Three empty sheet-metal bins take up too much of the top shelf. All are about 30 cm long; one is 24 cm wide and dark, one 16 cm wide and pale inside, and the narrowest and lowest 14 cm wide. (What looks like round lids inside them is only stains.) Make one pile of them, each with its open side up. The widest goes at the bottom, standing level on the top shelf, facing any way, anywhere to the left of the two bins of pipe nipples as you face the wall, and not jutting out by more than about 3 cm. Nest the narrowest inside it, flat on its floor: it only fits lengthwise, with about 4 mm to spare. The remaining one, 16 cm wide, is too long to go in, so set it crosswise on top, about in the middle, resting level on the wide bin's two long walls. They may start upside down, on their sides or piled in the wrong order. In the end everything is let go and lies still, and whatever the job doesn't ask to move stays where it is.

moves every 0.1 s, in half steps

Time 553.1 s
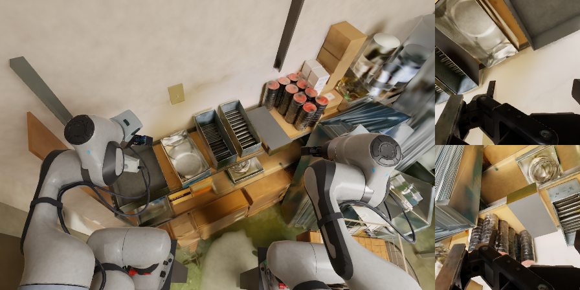C558 R596679355503587549400500506088e573638206 L430682367504588547400499510088e433639217

R502526512496502512500
R505554522491504524500
R507594540485506543500
R507622559479508558500
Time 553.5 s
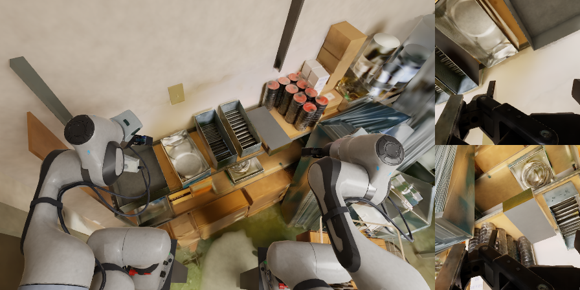C558 R597687356494589545401488509088e576635210 L430682367504588547400499510088e433639217

R507640573475508565500
R510648581473508566500
R516646585473508566500
R520642586473510564500
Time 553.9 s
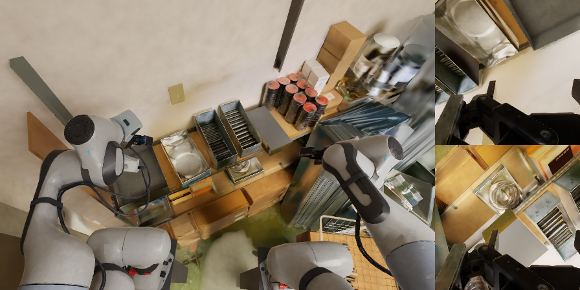C558 R597710364462586535412455517088e589622230 L430682367504588547400499510088e433639217

R519638589482514561500
R519638589490518558500
R511634583503524554500
R504624568507526546500
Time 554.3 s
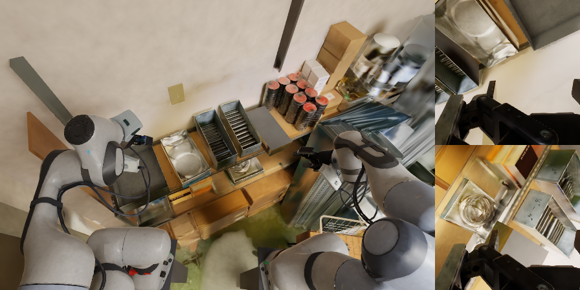C558 R596730374437568538437427527088e596616261 L430682367504588547400499510088e433639217

R508588554509520528500
R506578551516524522500
R508552544514518510500
R500568544520522516500
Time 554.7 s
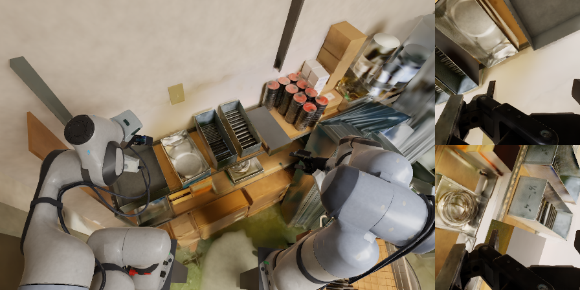C558 R594740380433554551453416528088e584616288 L430682367504588547400499510088e433639217

R495582542527530523500
R489594544533536531500
R490612533534540533500
R489616529535542535500
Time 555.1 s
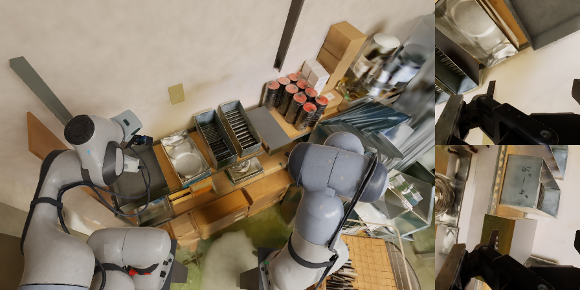C558 R591752387437533570473406520088e576628313 L430682367504588547400499510088e433639217

R487612532535544537500
R484604535538544538500
R487586530534538533500
R492570528530532528500
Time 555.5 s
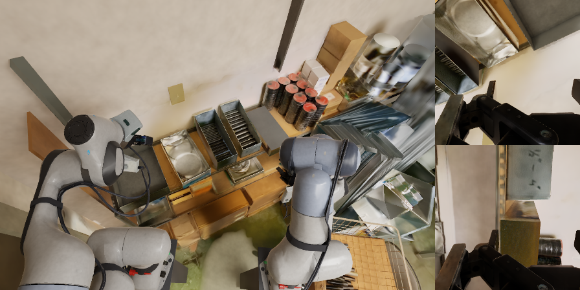C558 R586767391450509586495400507088e579648333 L430682367504588547400499510088e433639217

R504540524520522516500
R511514520513514508500
R514492516509508501500
R513480515508506499500
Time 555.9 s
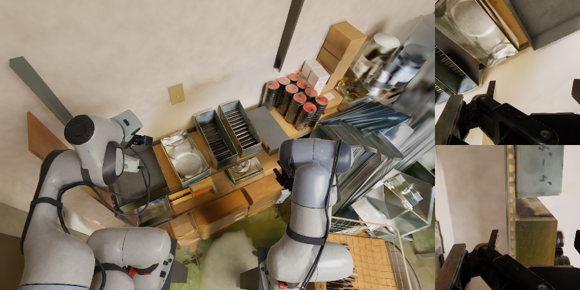C558 R586773392454502589500400503088e582658339 L430682367504588547400499510088e433639217

R510478511506506500500
R511480507506506500500
R508484504504506499500
R505486503
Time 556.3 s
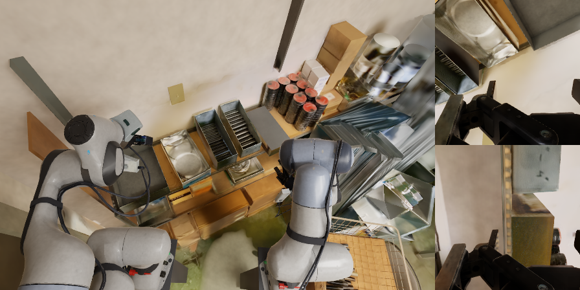C558 R587772393456500590500400501088e583658339 L430682367504588547400499510088e433639217

R500490500
R497492499
R496496495
R498500494
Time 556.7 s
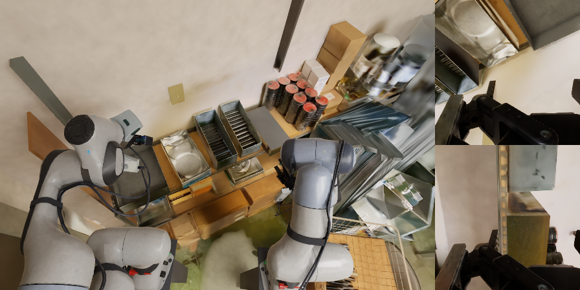C558 R587770394456499590500400499088e583657338 L430682367504588547400499510088e433639217

R499502496
hold
hold
hold
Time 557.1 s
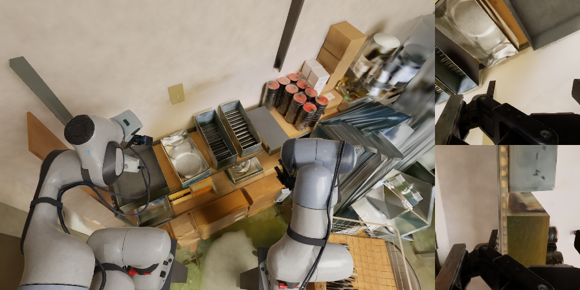C558 R587770393457500590500400500088e583656338 L430682367504588547400499510088e433639217

hold
hold
R487502530
R476502554
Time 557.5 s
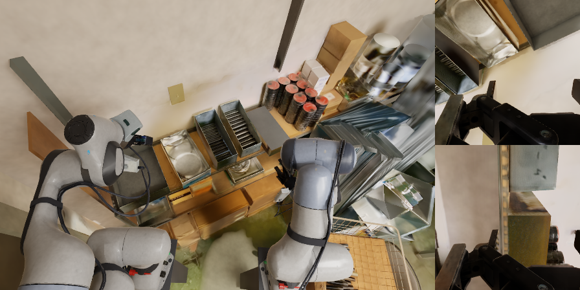C558 R587771394458501591499400500088e583656338 L430682367504588547400499510088e433639217

R468500570
R466498575
R470500567
R477502556
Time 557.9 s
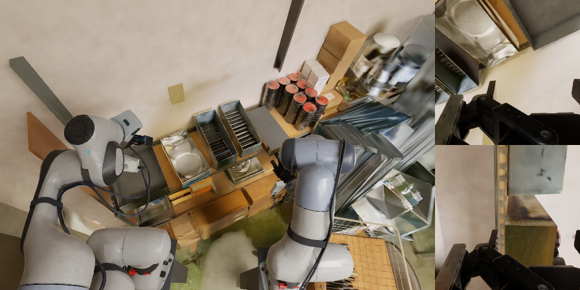C558 R583770404458500591498400499088e582654337 L430682367504588547400499510088e433639217

R479506545499496504500
R484508535497496505500
R487508530497496505500
R488510527497496505500
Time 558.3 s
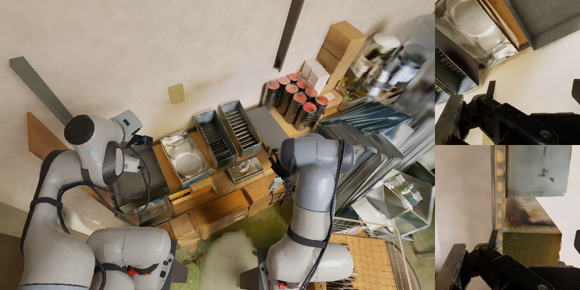C558 R581769408458500591498400499088e581654337 L430682367504588547400499510088e433639217

R488508527497496505500
R486510528497496505500
R485510526497496505500
R485510524497496505500
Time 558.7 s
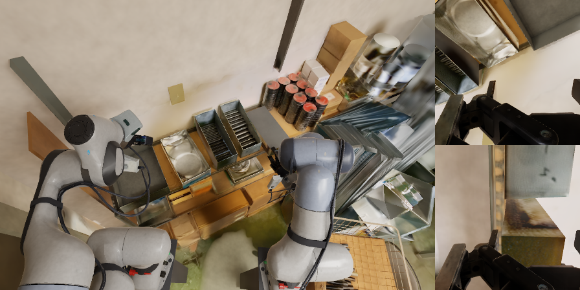C558 R580769411457499590498400498088e581654337 L430682367504588547400499510088e433639217

R487510519497496505500
R490510514497498505500
R493510511497498505500
R494512508497498505500
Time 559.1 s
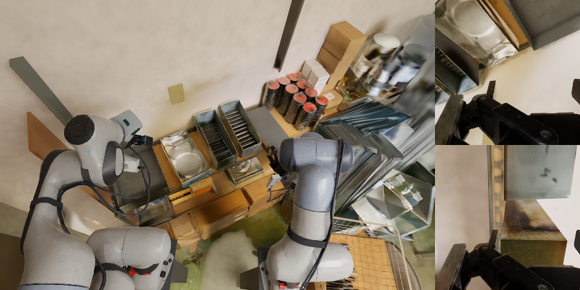C558 R579769412458499591498400498088e580654337 L430682367504588547400499510088e433639217

R494512508497496503500
R494512508497496503500
R494510508
R497510505
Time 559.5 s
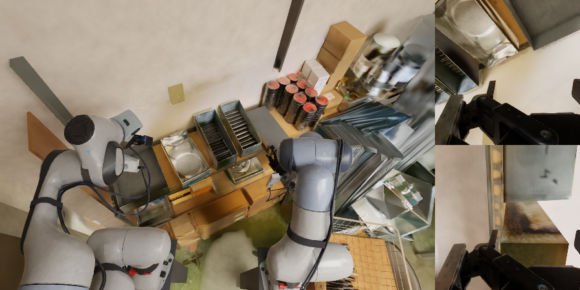C558 R578769413457499590500400499088e580654337 L430682367504588547400499510088e433639217

R501510502
R504512499
R504510499
R501508497
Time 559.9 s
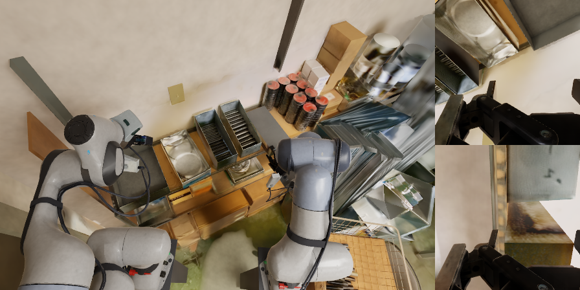C558 R578771413456501590499400500088e579655338 L430682367504588547400499510088e433639217

R500502500
hold
R500494500
R499492498
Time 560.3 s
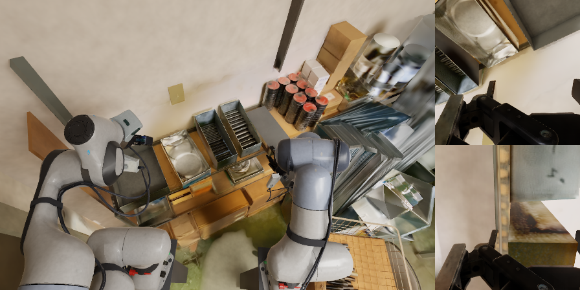C558 R578771413456500590499400500088e579656338 L430682367504588547400499510088e433639217

R499494498
R499496498
hold
hold
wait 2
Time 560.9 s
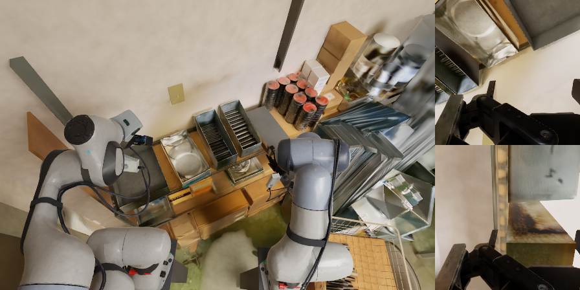C558 R578771413456500590500400500088e579656338 L430682367504588547400499510088e433639217

R501498497500500500460
R501498497500500500460
R501498497500500500460
R499498496500500500460
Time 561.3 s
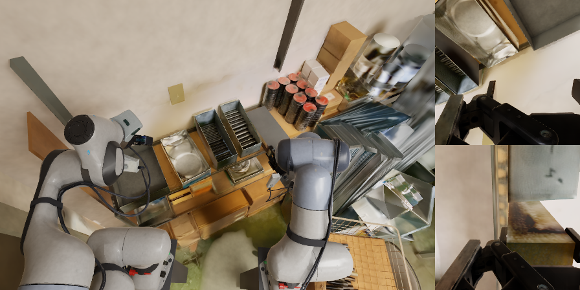C558 R578771413456500590500400500069e579656338 L430682367504588547400499510088e433639217

R499498496500500500460
R499498496500500500460
R499498496500500500460
R499498496
R499498496
R499498496
R499498496
R499498498
R499498498
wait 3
R500486500496500499490
R500474500491500497490
